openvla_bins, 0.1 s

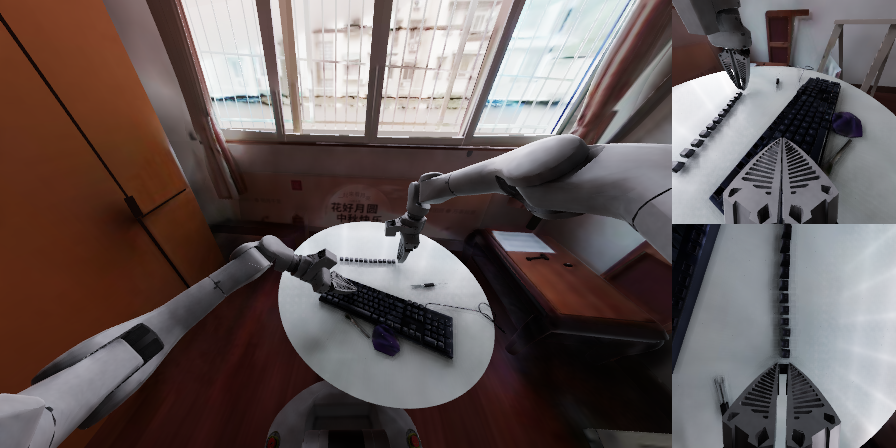R 283 155 829, 0 77 64, 8 -64 77, 14. L 59 239 685, 77 48 43, 9 58 -81, 0. Base. Camera 633, 0 -82 -57

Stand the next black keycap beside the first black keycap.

128 130 129 128 128 128 0 128 128 128 128 128 128 0 128 128 128
